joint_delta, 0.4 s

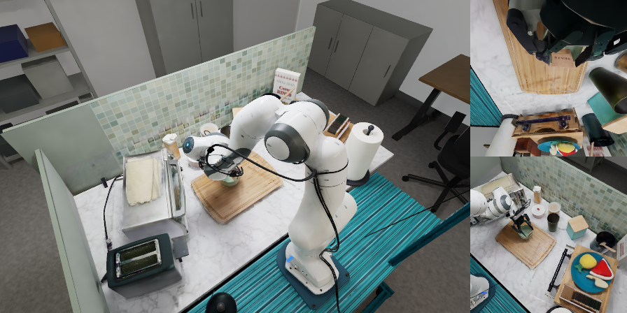R joints 1 16 15 -128 -46 122 138, 504 -8 90, 0 -61 -79, 100 2 -1, 72. Camera -148 445 1100, 54 -37 -76, -57 -82 0

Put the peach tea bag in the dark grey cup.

R490447518480530504432499
